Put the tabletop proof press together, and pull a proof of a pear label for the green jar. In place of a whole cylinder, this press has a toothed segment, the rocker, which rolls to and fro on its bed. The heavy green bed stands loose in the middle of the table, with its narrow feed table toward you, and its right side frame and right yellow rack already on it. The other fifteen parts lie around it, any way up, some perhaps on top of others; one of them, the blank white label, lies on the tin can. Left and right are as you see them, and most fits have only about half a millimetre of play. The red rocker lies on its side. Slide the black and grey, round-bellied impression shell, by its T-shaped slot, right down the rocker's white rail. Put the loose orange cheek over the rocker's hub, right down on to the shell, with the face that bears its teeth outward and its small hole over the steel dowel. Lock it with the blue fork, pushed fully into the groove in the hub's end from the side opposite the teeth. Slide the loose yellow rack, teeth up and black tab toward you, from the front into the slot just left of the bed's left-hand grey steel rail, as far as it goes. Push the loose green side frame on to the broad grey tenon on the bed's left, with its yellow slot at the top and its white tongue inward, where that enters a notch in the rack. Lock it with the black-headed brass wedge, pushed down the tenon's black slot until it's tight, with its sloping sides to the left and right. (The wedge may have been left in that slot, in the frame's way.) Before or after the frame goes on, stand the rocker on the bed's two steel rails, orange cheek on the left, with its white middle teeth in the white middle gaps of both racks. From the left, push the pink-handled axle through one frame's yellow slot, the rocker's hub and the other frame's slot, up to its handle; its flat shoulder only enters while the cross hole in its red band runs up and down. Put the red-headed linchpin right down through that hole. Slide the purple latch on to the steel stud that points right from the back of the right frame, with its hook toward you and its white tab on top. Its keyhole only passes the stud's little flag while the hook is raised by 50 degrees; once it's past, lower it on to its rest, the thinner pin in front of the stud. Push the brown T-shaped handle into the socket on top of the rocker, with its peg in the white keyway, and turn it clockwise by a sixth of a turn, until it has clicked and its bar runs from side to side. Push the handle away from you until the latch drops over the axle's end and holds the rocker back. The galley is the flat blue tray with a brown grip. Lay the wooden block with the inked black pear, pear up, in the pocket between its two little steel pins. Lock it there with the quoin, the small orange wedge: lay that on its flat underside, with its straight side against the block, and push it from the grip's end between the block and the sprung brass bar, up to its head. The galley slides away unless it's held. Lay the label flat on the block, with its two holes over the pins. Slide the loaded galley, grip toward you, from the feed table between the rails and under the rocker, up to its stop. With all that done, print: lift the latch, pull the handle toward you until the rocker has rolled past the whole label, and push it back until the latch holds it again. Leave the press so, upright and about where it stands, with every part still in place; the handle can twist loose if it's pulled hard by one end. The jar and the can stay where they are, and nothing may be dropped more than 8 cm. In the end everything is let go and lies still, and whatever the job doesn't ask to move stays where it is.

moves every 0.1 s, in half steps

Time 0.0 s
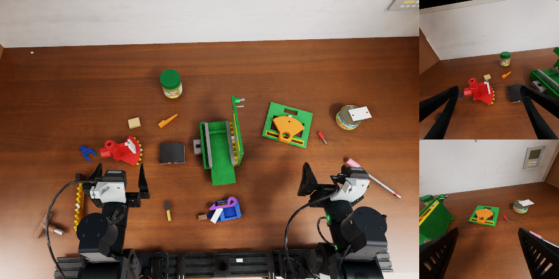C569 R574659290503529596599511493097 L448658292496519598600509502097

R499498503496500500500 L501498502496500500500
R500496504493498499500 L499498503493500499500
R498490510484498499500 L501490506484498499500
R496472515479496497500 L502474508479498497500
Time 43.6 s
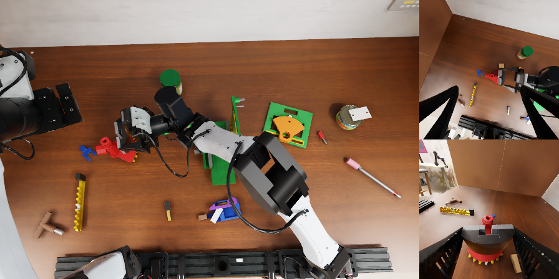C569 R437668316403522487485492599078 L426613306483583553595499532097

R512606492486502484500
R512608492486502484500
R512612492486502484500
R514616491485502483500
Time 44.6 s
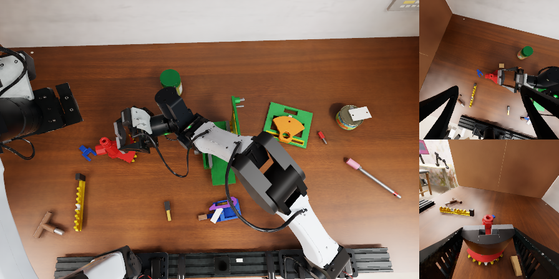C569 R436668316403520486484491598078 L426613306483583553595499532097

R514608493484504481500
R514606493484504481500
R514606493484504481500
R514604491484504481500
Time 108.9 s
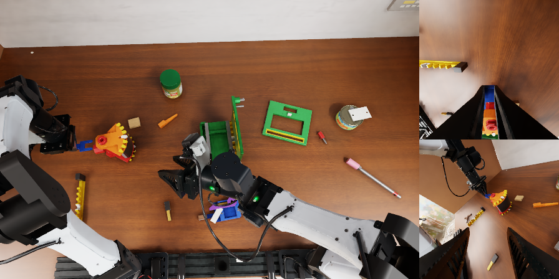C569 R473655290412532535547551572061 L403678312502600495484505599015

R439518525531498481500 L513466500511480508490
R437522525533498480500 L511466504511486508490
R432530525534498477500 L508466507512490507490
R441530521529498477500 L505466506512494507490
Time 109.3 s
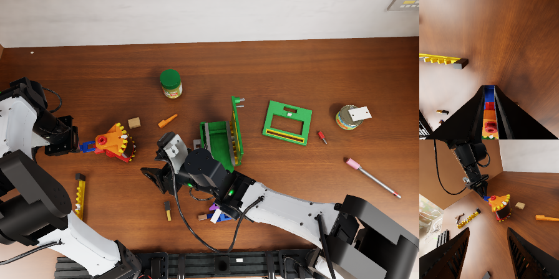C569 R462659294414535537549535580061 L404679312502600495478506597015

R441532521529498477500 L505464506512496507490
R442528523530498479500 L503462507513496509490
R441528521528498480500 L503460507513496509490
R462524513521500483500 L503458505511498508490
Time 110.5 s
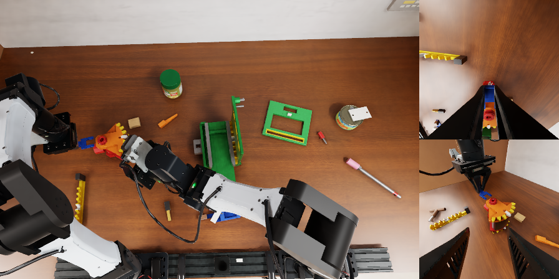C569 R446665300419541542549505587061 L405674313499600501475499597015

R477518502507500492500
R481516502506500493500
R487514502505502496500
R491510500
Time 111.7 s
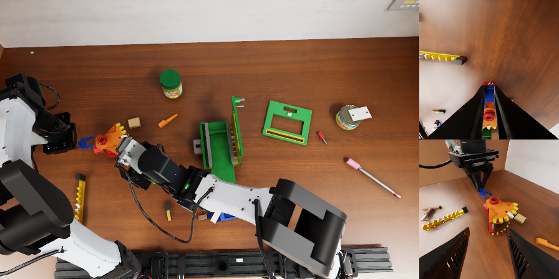C569 R444668300421542544549501587061 L405674313498600500476499597015

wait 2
L503502501
L504504500501502497490
L506504499
L509506500500504496490
L509506500
L508506498
L508506498
L508506498
L508506498
L508506498
L506504499
L504502500
hold
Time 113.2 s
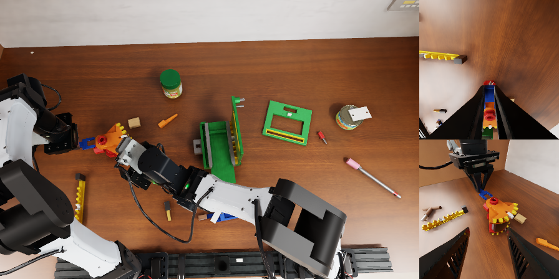C569 R444668300421542544549501587061 L405674313499600500477500597015

hold
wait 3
L503500501
L505500502
L508500503
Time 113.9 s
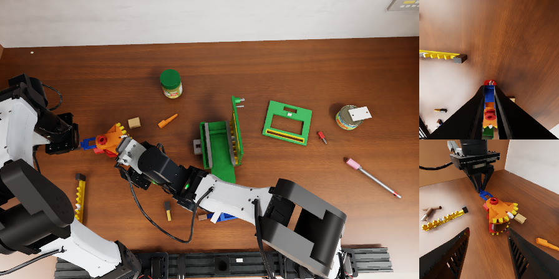C569 R444668300421542544549501587061 L406675313500600500478500598015

L511500504
L512500503
L515500504
L517500503
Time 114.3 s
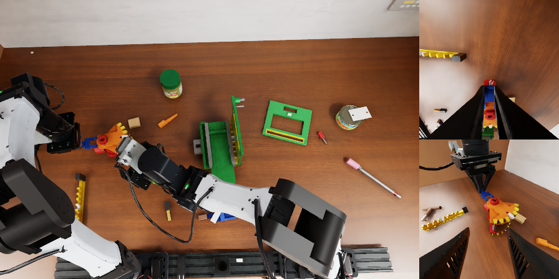C569 R444668300421542544549501587061 L407675313500600500479500598015

L516500501
L513500500
L511500499
L510500498
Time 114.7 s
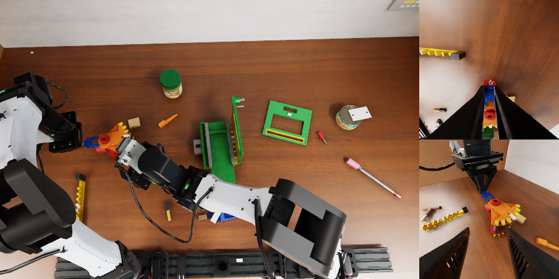C569 R444668300421542544549501587061 L408675314500600500479499598015

L508500498
L506500499
hold
hold
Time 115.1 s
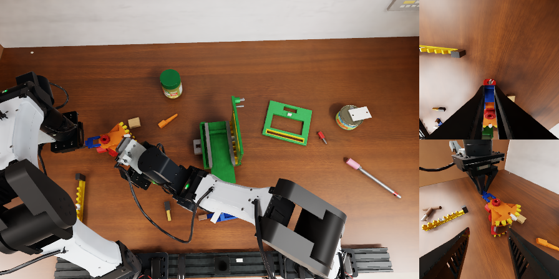C569 R444668300421542544549501587061 L409675314500600500478499597015

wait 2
L497500499
L493500499
L490498498502500499490
L488498497
L488498497
L490498498
L490498498
L490498498
L490498498
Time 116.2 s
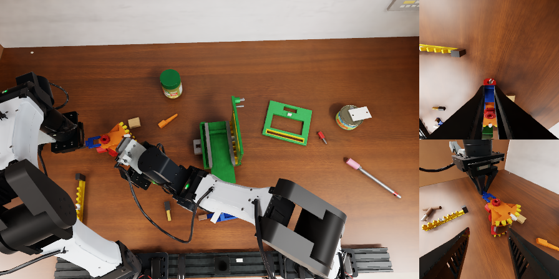C569 R444668300421542544549501587061 L409675314501600501477499597015

L490498498
L491496500
L492496502
L495496503
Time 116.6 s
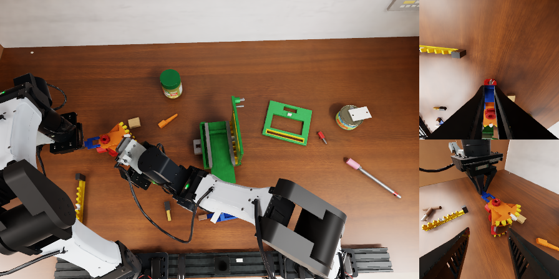C569 R444668300421542544549501587061 L409675313501600501478499598015

L497496504
L497496504
L497496504
L497496504
L497496504
L497496504
L497496504
L497496504
L497496504
L499496503
L502498504
L504498503
L506498504
L506498504
L506498504
L505498502
L505498502
L504498503
hold
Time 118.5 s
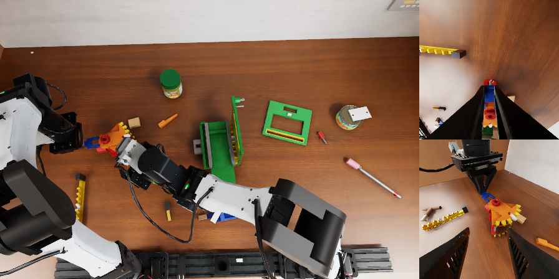C569 R444668300421542544549501587061 L409675313501600501477499597015

hold
hold
L504498503503502501490
L506498504
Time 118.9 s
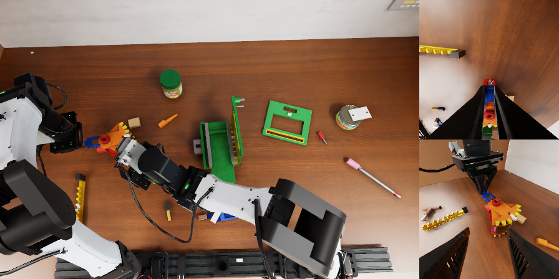C569 R444668300421542544549501587061 L409675314500600502477498597015

L510498502
L513500498
L512502497
L511502495
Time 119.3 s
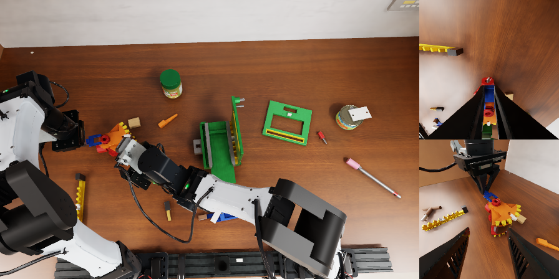C569 R444668300421542544549501587061 L410674315500600503478497598015

L511504495
L511504495
L511504495
L510504493
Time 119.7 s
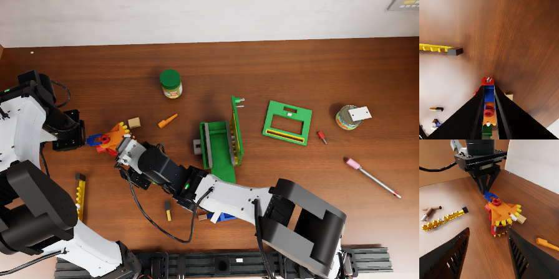C569 R444668300421542544549501587061 L410674315499600502478497597015

L510504493
L508504494
L506504495
L505504496
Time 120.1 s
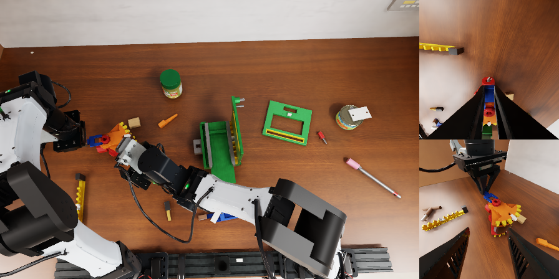C569 R444668300421542544549501587061 L411674315499600502478497597015

L505504496
hold
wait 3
L503500501
L505500502
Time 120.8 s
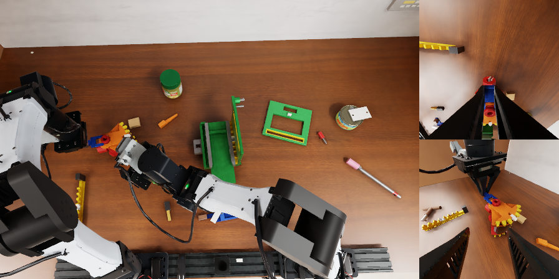C569 R444668300421542544549501587061 L411674314500600502478498597015

L510500502
L512500503
L512500503
L512502503
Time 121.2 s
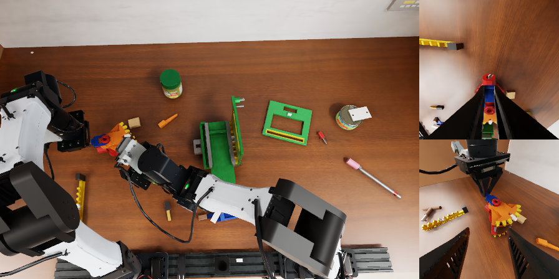C569 R444668300421542544549501587061 L413674315500600502478498598015

L507500501
hold
hold
hold
L500500500500500500522
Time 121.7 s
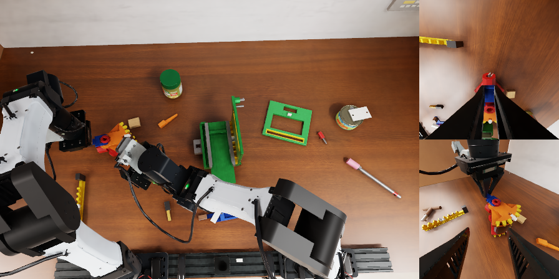C569 R444668300421542544549501587061 L414674315500600502478498598017

L500500500500500500522
L500500500500500500516
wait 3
L500498500
L500494500503500501500
L498482501505500502500
